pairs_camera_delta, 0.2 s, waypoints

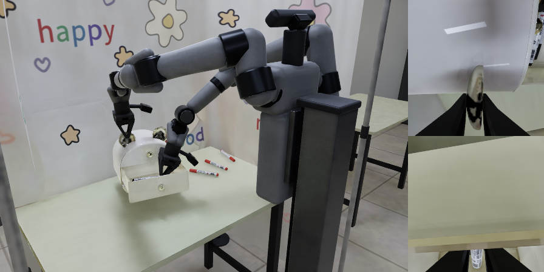R -155 148 1261, -36 91 22, 28 33 -90, 15. L -296 -5 1288, 8 92 38, 38 32 -87, 16. Camera 694, 0 -94 -34

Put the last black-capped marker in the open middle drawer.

R: position x=+0 y=+11 z=+3 rotation rx=+0.0 ry=-0.2 rz=+0.1 grip=+12 | L: position x=+0 y=+2 z=-1 rotation rx=+0.0 ry=+0.4 rz=-0.5 grip=-13
